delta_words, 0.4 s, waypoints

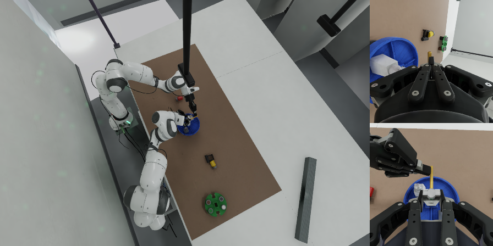R 25 1203 424, 57 77 27, 44 -1 -90, 31. L 81 1233 466, 32 44 -84, 22 -90 -39, 0. Camera 1453, 0 95 31, 100 0 0

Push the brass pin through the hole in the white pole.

R left 2 down 2 away 1 tipaway 0 close 31 L right 34 down 4 away 19 cw 1 tipleft 1 close 1
